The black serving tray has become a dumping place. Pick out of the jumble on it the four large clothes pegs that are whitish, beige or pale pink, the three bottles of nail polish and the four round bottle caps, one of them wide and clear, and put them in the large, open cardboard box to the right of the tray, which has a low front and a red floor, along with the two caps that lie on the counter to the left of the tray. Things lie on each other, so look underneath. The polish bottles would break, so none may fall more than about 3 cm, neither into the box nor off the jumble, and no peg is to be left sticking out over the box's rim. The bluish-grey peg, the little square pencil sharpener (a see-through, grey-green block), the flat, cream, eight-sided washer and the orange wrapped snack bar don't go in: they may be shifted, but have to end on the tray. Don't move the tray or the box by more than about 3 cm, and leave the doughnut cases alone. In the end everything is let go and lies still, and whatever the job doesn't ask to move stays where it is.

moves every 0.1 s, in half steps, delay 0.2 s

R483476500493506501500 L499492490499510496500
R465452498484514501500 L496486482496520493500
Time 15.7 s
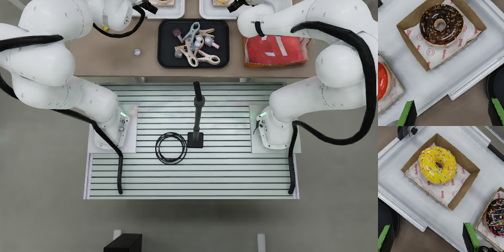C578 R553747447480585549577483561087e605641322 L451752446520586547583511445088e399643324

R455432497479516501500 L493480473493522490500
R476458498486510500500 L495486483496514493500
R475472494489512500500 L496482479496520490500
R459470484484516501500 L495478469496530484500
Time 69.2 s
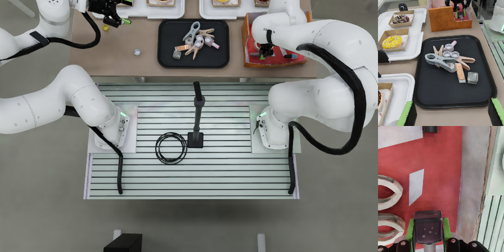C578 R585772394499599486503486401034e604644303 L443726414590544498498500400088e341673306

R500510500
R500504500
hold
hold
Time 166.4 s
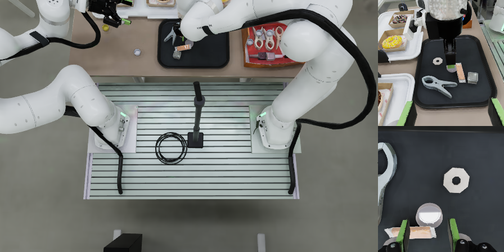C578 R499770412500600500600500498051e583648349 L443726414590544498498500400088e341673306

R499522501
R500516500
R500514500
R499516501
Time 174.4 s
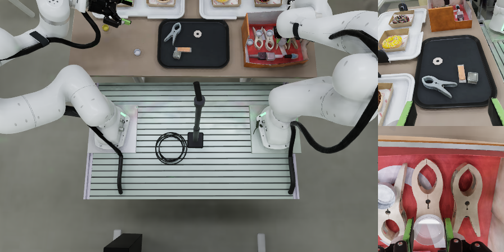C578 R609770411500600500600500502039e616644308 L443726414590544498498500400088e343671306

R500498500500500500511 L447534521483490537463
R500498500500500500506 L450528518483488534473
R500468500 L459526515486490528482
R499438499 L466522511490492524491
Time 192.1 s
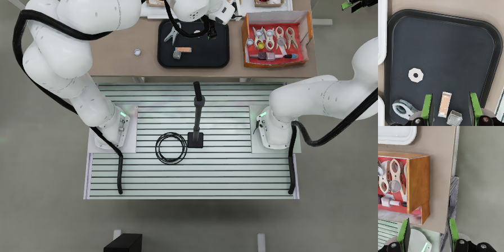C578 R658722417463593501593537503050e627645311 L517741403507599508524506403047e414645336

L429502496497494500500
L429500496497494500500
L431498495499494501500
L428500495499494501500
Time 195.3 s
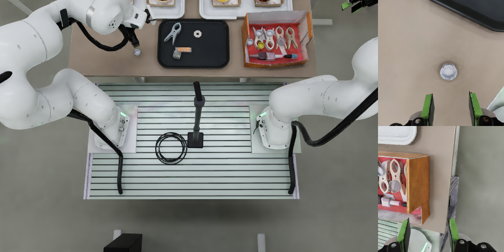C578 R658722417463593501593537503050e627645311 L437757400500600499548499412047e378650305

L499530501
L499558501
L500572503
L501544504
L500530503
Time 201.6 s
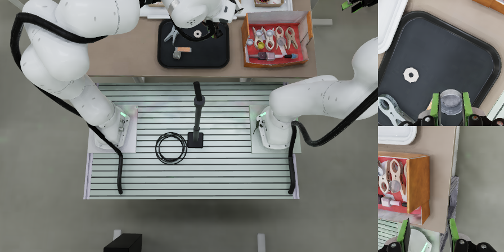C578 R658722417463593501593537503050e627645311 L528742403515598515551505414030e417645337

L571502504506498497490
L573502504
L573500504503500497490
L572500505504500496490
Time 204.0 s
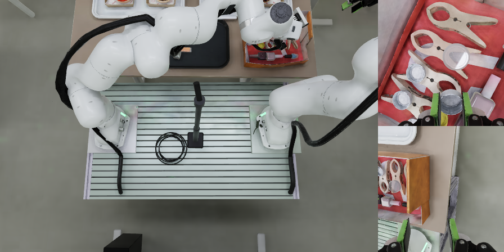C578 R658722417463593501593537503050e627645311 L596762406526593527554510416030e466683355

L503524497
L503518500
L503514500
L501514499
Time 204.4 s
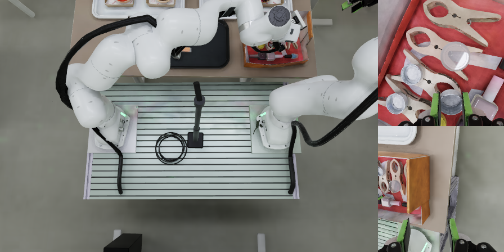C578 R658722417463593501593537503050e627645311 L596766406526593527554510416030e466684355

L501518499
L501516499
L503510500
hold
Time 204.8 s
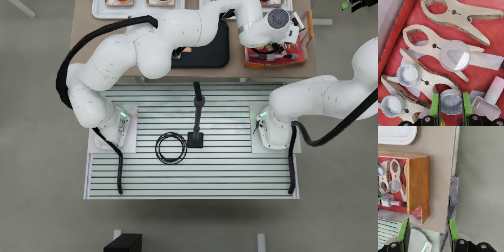C578 R658722417463593501593537503050e627645311 L596769406526593527554510416030e467685355

hold
hold
L501500499501500499517
L501500499501500499517
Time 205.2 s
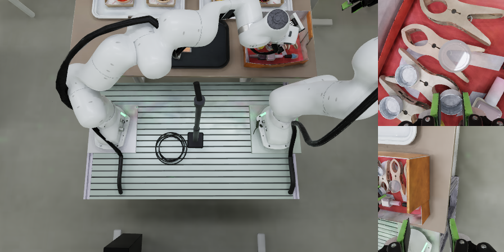C578 R658722417463593501593537503050e627645311 L596769406526593527554510416030e467685355

L500498500500500500517
L500496500500500500510
L500450500
L499406499
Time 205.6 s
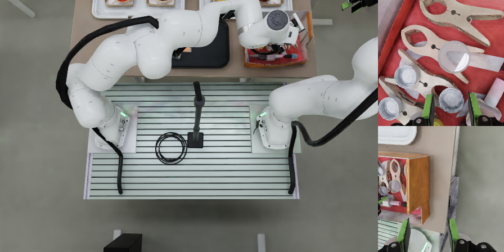C578 R658722417463593501593537503050e627645311 L596769406526592528554510416047e466684354

L486376497496500501500
L476386495494500500500
L452412497487504496500
L429420496480506494500
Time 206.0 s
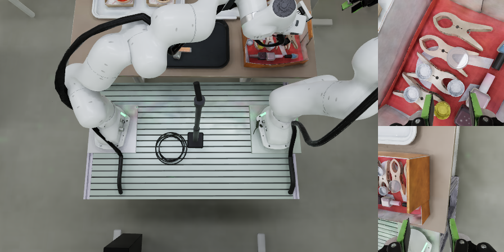C578 R658722417463593501593537503050e627645311 L595747406527592527554509416047e461676353

L421442496479506493500
L431462495482504493500
L444482488483504494500
L466486494490504496500
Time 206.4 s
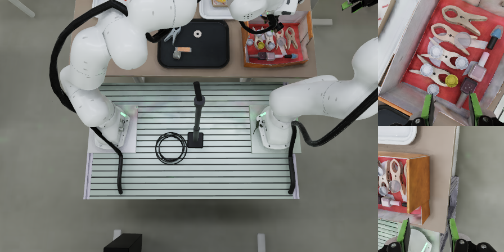C578 R658722417463593501593537503050e627645311 L580733406531594514552495415047e449664354

L469482497493502496500
L470488493490502496500
L463484497490504496500
L467482498492504497500
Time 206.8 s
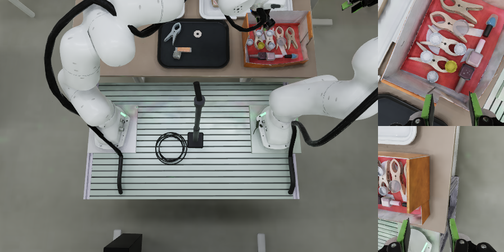C578 R658722417463593501593537503050e627645311 L573730405534594507551488415047e441658353

L479490490493502499500
L485494493
L483494497497502497500
L487494496
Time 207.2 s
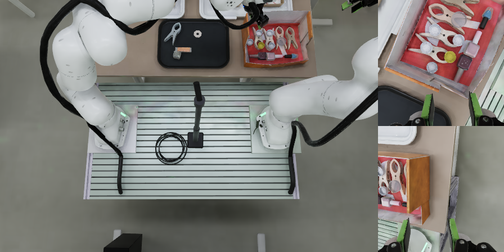C578 R658722417463593501593537503050e627645311 L568727405536593503550484415047e437655352

L489494497496502499500
L489494497496500499500
L486492497496502499500
L489494497
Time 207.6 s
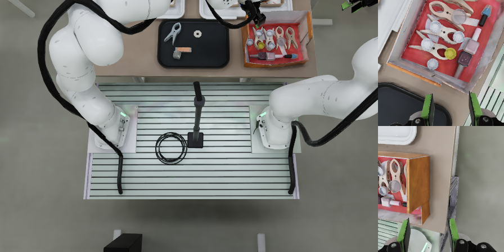C578 R658722417463593501593537503050e627645311 L565726405537593500549481415047e435654351

L497498494
L501502496
hold
hold
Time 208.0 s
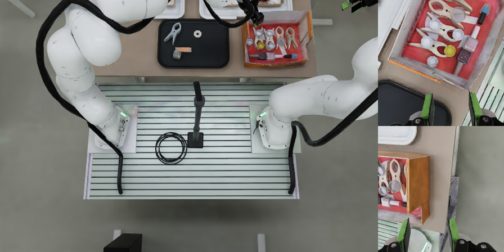C578 R658722417463593501593537503050e627645311 L564725405537593500548480415047e434654350

hold
hold
hold
hold
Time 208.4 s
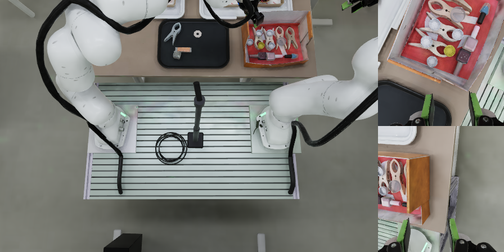C578 R658722417463593501593537503050e627645311 L564725405537593499548480415047e434654350

hold
hold
hold
hold
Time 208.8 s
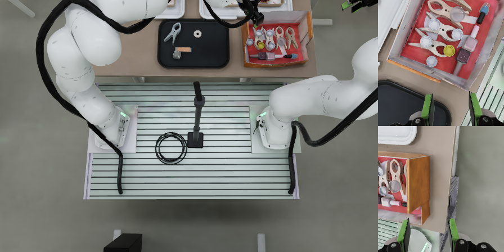C578 R658722417463593501593537503050e627645311 L564725405537593499548480415047e434654350

hold
hold
hold
hold
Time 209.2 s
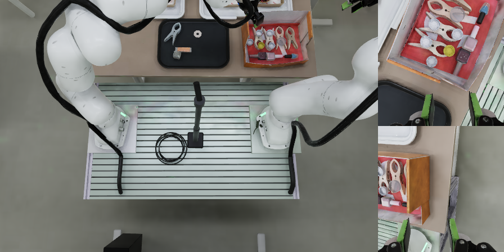C578 R658722417463593501593537503050e627645311 L564725405537593499548480415047e434654350

done
